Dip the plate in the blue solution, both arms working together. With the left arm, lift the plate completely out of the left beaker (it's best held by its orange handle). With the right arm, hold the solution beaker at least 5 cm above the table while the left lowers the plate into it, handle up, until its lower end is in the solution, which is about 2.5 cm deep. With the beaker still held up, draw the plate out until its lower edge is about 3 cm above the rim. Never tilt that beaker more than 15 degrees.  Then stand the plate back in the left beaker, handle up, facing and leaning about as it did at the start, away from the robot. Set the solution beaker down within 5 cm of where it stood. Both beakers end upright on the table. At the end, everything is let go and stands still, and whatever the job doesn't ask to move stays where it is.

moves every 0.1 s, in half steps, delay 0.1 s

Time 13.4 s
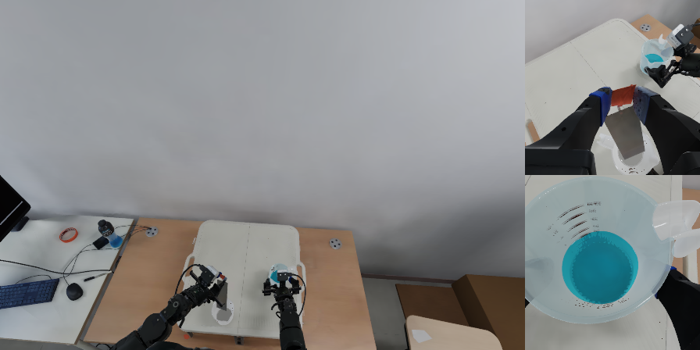C547 R528797369490557582599501511083e533739280 L474741345556547568576504435020e407721271

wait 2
R500504500 L506522504498506501490
R500510500 L512542507495512504490
R500512500 L520564508490514507490
R500512500 L526568512489518505490
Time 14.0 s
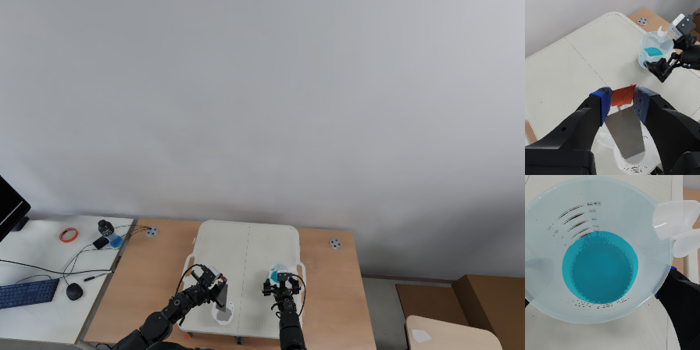C547 R528798369490557582599501511083e533739280 L474747346558550564572504431020e409722272

R501512502 L526570508489520505490
R501512502 L525566506489518505490
R501510502 L524558500491516504490
R500508500 L523550498493516503490
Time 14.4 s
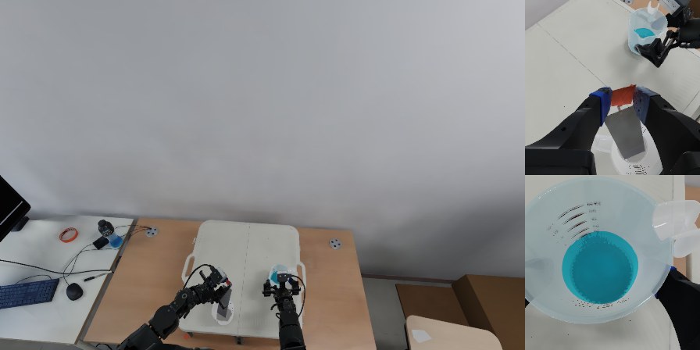C547 R528800369491557582599501510083e532738283 L479762346564558551561501421020e413726277

R500506500 L518542496493514503490
R500506500 L518534496495512503490
R500506500 L516524497496508502490
R498506501 L514520496498506501490
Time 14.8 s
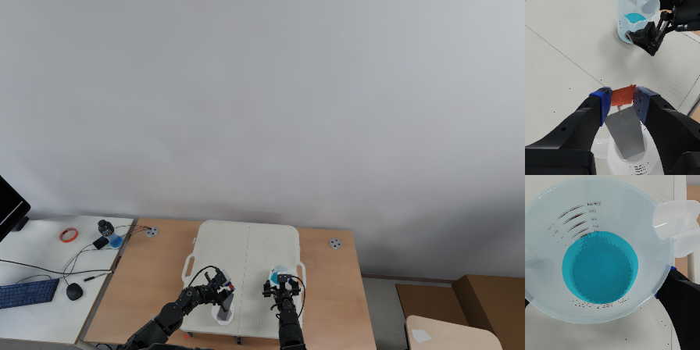C547 R528801369491557582599501510083e532738284 L481769345566561543555499417020e416728279

L511508499
L507502501
L506500499
L506500499
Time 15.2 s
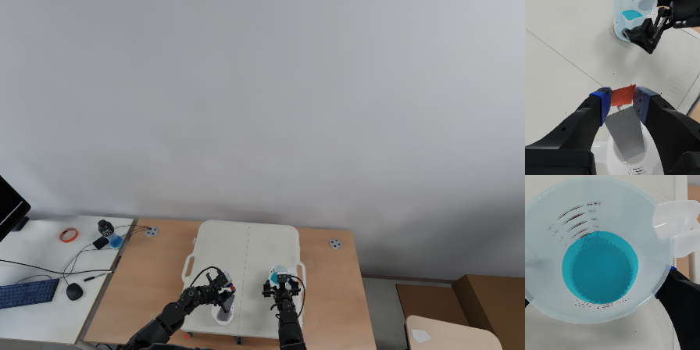C547 R528802369491556582599501510083e532737284 L482771345567562542554499416020e417728280

L506500499
L506500499
L504500500
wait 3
R500500500500500500514 L502498499500500500523
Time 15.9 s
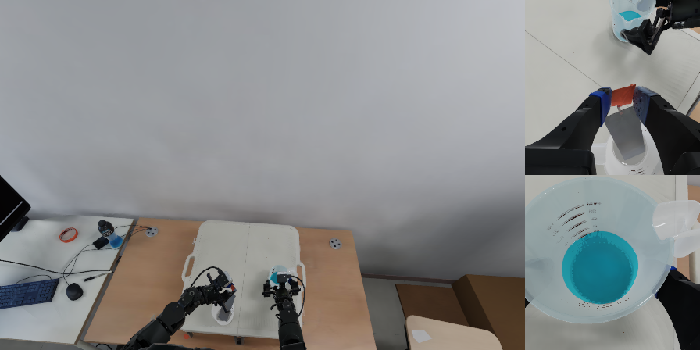C547 R528802369491556582599501510083e532737285 L482771345567562542554499416020e417728280

R500500500500500500511 L500498500500500500523
R500500500500500500509 L500498500500500500518
hold
hold
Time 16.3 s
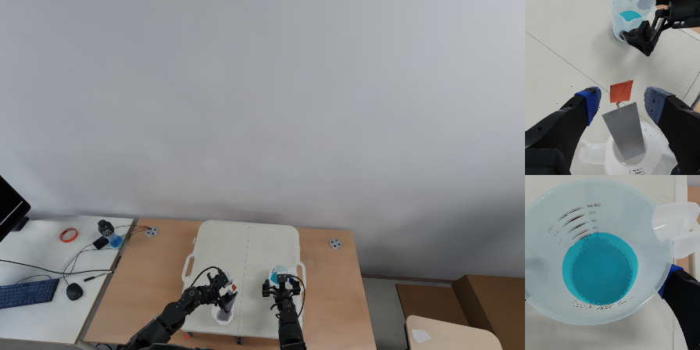C547 R528801369491556582599501510092e532738284 L482771345567562542554499416041e417728280

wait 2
R502498486 L494494496500500500506
R502496472 L488490493500500500506
R508494447 L476484487500500500515
R514492431 L467480482498500501512
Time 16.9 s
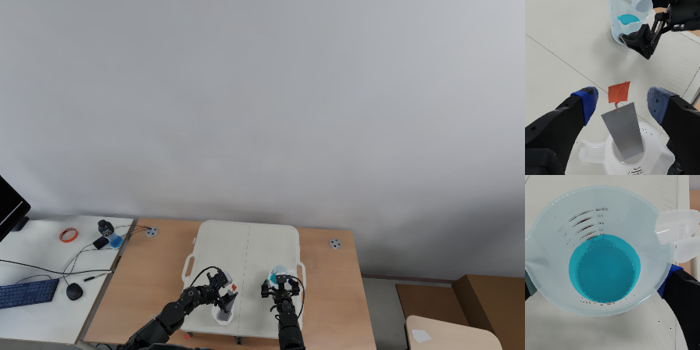C547 R526800367489555583599501512092e533739279 L482769344568561542553499415049e415727280

R515466424 L460474477499500503526
R516440426 L457468474499500503520
R513430443 L458470473499500503525
R510438455 L461474479501500502516
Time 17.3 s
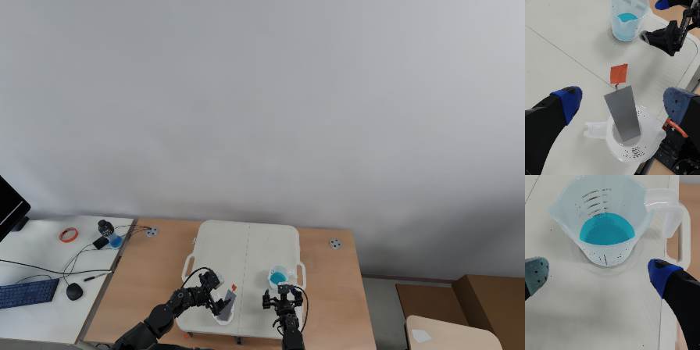C547 R527792354489556582599501513092e536741262 L475763340567561541553499415080e409722276

R509464476e519492466 L478486486501500502509
R508488489e516494488 L490498494
R506502495 L498502496
L496502497
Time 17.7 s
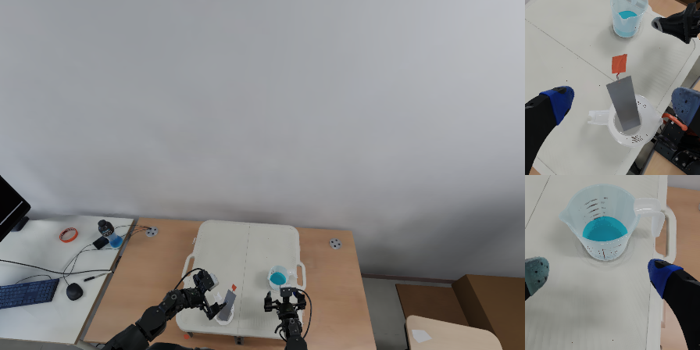C547 R529786350490555583599501512092e539740256 L471760338567562541553500415092e406718274

L496502497
R504500498 L496504497
hold
hold
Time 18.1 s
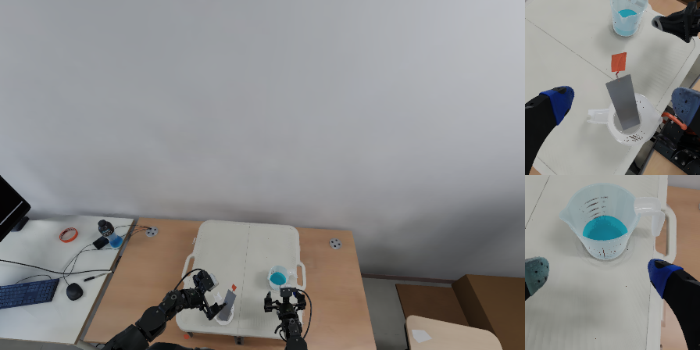C547 R529786350490556583599501512092e539740255 L471761338567562541553499415092e405718274

hold
hold
hold
hold
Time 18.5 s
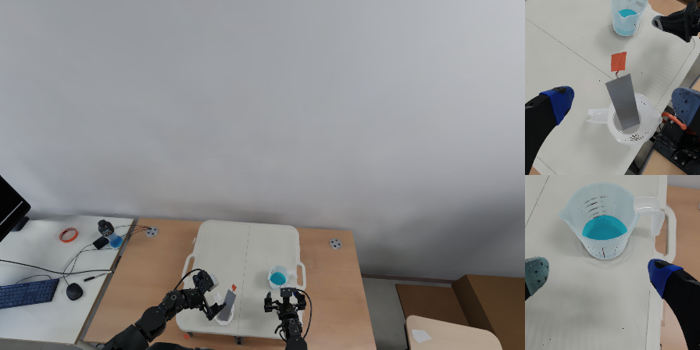C547 R529786350490556582599501511092e539740255 L471761338567562541553499415092e405718274

hold
hold
hold
hold
